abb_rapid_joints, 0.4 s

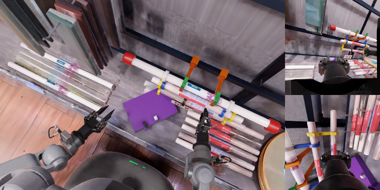R joints -71 66 16 113 114 9 24, 526 -154 239, 90 22 -37, -38 0 -92, 30. L joints 115 -43 -25 -124 -42 -19 -11, 341 224 254, 93 -25 -26, -19 -95 25, 34. Camera 181 -19 1291, 26 13 -96, 45 -89 0
T_ROB_R: MoveAbsJ [-71.0,65.8,15.7,113.5,114.2,8.7,24.4], vmax, fine, tool0;
T_ROB_R: g_MoveTo 30.3;
T_ROB_L: MoveAbsJ [115.4,-43.0,-25.3,-124.4,-42.0,-18.8,-11.4], vmax, fine, tool0;
T_ROB_L: g_MoveTo 33.6;

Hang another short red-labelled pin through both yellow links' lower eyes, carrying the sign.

T_ROB_R: MoveAbsJ [-70.6,66.6,14.6,113.5,113.2,9.4,24.7], vmax, fine, tool0;
T_ROB_R: g_MoveTo 18.1;
T_ROB_L: g_MoveTo 33.8;
